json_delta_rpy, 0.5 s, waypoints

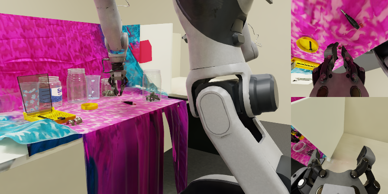R 351 -452 340, 89 37 -28, 37 -93 -3, 121. L 369 138 66, -1 -1 -100, -80 -61 1, 8. Camera -429 1017 274, 58 -79 -19, -81 -59 0

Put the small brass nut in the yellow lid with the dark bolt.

{"left": {"position": {"x": 71.5, "y": 77.2, "z": -13.5}, "rotation": {"roll": 0.4, "pitch": -0.8, "yaw": -16.3}, "grip": 0.00}}
